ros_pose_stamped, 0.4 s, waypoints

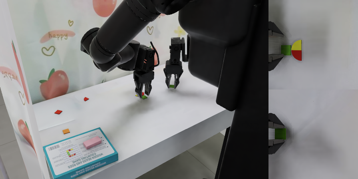R 324 -157 32, 1 0 -100, -68 -73 -1, 24. L 342 9 32, 0 0 -100, -1 -100 0, 35. Camera -466 644 674, 69 -50 -52, -59 -81 0
right_pose: {position: {x: 0.3238, y: -0.1571, z: 0.0320}, orientation: {x: -0.931, y: 0.364, z: -0.002, w: 0.003}}
right_gripper: {position: 0.0235}
left_pose: {position: {x: 0.3422, y: 0.0090, z: 0.0320}, orientation: {x: 1.000, y: -0.005, z: 0.001, w: 0.002}}
left_gripper: {position: 0.0354}

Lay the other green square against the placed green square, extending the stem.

right_pose: {position: {x: 0.3195, y: -0.0810, z: 0.0398}, orientation: {x: -0.975, y: 0.222, z: 0.000, w: 0.001}}
right_gripper: {position: 0.0195}
left_pose: {position: {x: 0.3364, y: 0.1650, z: 0.0474}, orientation: {x: 1.000, y: -0.019, z: -0.002, w: -0.001}}
left_gripper: {position: 0.0363}
